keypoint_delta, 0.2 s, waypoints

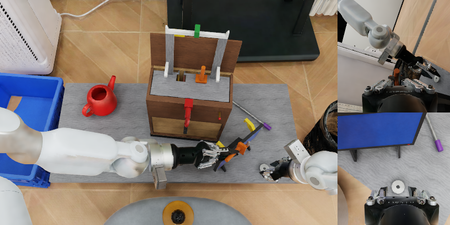R 341 1041 275, -20 94 27, 82 1 57, 49. L 191 837 265, 99 14 9, -10 93 -35, 11. Camera 1233, 0 90 43, 100 0 0

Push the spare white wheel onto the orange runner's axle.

R500506502496501498504501503 L500500500501490504499510496
